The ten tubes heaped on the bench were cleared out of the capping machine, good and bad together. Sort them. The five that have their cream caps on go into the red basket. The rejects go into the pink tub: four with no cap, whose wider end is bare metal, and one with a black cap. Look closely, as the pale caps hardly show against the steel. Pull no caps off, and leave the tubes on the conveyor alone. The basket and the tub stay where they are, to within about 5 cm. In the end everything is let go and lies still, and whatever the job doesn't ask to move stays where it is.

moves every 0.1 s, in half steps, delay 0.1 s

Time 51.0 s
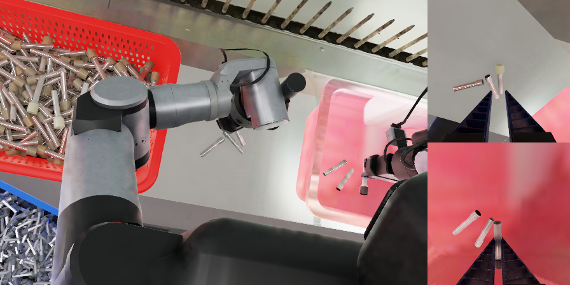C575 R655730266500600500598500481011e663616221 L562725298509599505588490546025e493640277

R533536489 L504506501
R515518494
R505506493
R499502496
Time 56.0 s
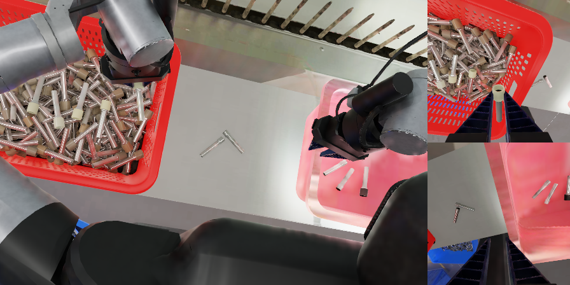C575 R590690278496600497589502454029e648621248 L491691309504600502599496513020e440608270

R393572517494528503500e419546545 L374546509498506502490
R399584516494526503500e420544533 L374548511499504504490
R411594514494526501500 L374548511499502504490
R413598512494528501500 L374550509498502502490
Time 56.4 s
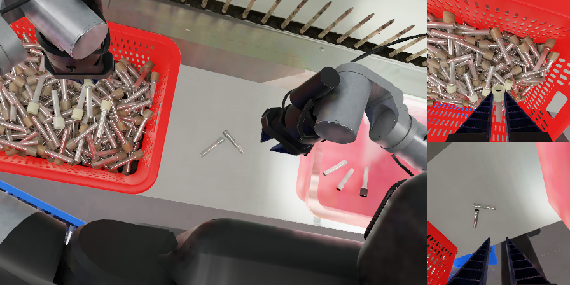C575 R568706282493600495577502437029e630631255 L466701311502600501600498507020e434606262

R420598509492526501500 L374550509498504502490e491520477
R422596509492524501500 L374548509501504504490e498530484
R443576508494520499500 L398540510
R460556503496516499500 L416532507498500502490
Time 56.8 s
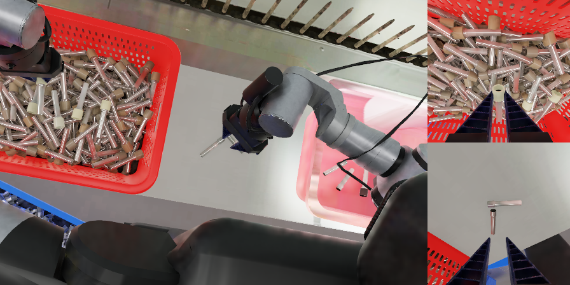C575 R552724285491599492565500424029e614639257 L441711313500600500600500503020e433609259

R482530502498508498500 L442524506
R497512496 L458518504
R502504498 L480510505
R499502496 L495502505
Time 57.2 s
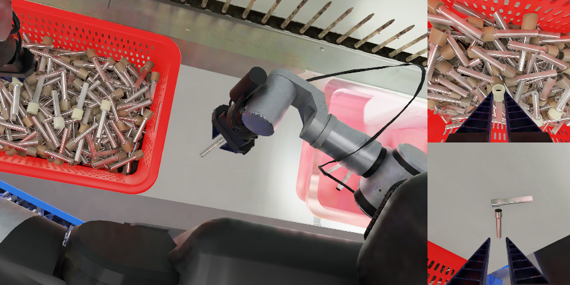C575 R549728286491599492562499422029e609640257 L432714313499600499600501502020e434612260

R499502496 L503500504
R499502496
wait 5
R500524500 L500500500500502500515
R500548500 L500500500500502500515
R502550498 L500500500500500500512
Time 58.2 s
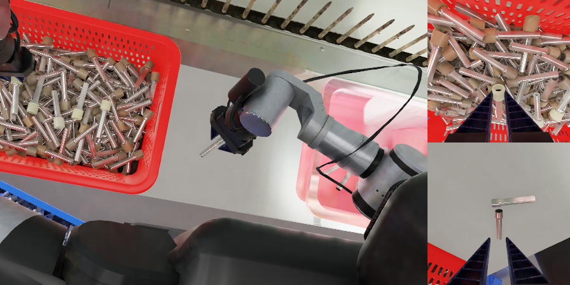C575 R549731285490599492563500422029e607641256 L432714314499600500600501502026e434612260

R502540498
R500532500 L504478499
R502530500 L508454499
R502518500502502500471 L541436492
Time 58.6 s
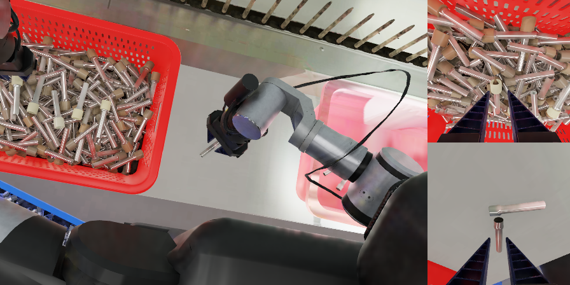C575 R548739285491599491563499422029e603642255 L433710314500600500600500502033e433609259

R504508499500502500471 L576430483
R502502502500500500485e503490510 L610440479
R502502502500502500489e504488512 L626452477
R505486503502500498489 L636458475500506498540
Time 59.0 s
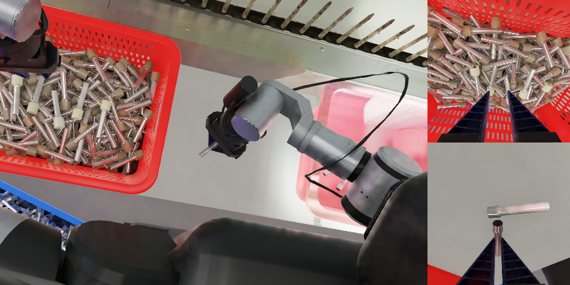C575 R548740284490599491562499422012e603642255 L450699311499600500600501504033e431602259

R505470503502500498489 L634456476500506500540
R501446504 L632458476500504500540e524534529
R501430504502496502490 L628460478500504500535e533542538
R518418500506478499490 L601466484502504498522
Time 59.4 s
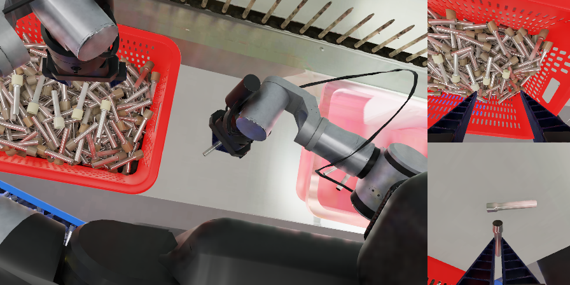C575 R550733284492599492562499422012e608640257 L477690306499600499600501503085e434605263

R533412493510464497490 L573474490502504500509
R535428493507466495490 L533488493
R527448490506470497490 L512498498
R513476494504484497490 L496502499
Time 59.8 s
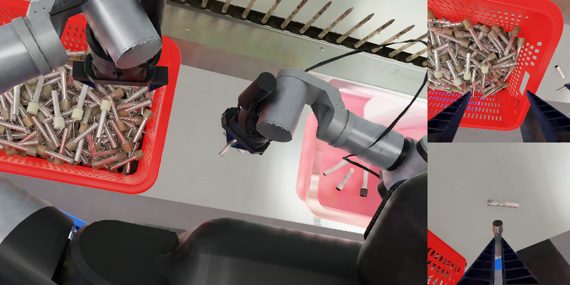C575 R556718284496600496578501437012e617634260 L490686305500600500600500502100e439609269

R503494495
hold
hold
hold
R518480496500498500490
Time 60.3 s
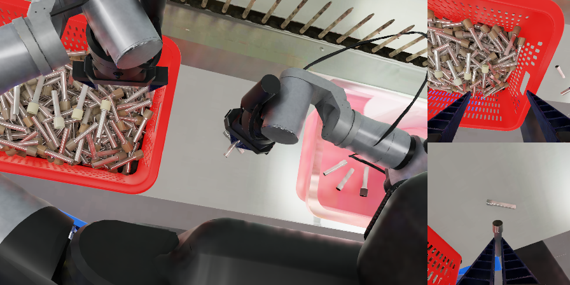C575 R558716283497600497580501441012e620632261 L490686304500600500600500502100e439609269

R535462491500494500490
R559436490500490500490
R575418486500486502490
R589410488504484499490
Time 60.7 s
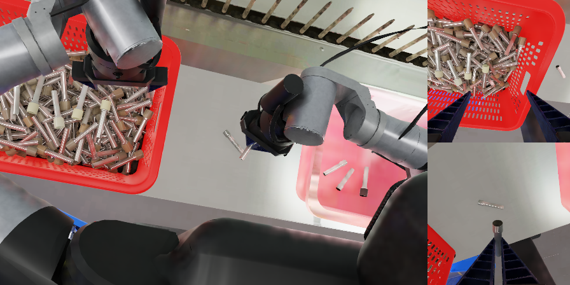C575 R570704281497600496584500446012e631626259 L490686304500600500600500502100e439609269

R593410483504482499490
R602422480502482500490
R610436481502482500490
R620464477502484500490
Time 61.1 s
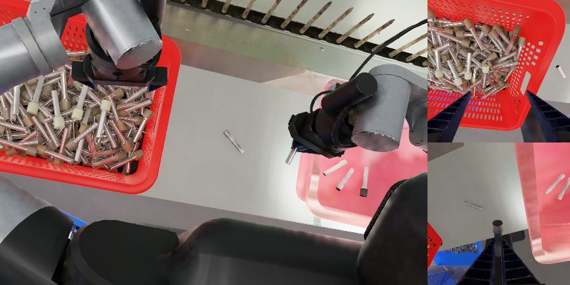C575 R592688277499600498591500459012e649613250 L490686304500600500600500502100e439609269

R624486477502486500490
R625516471500488500490
R621538473500490500490
R616562474498494498490e532490423
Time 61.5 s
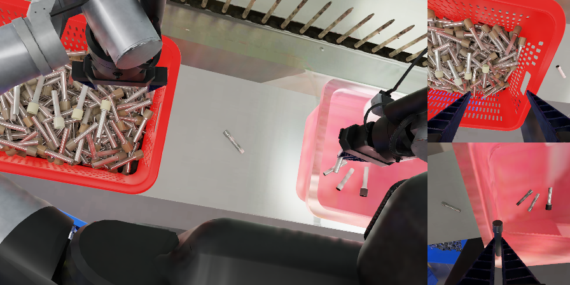C575 R618690272499600499595501470012e663604234 L490686304500600500600500502100e439609269

R612574477500496498490e520504437
R606582475500496500490
R604588478500496498490
R602592476498498498490
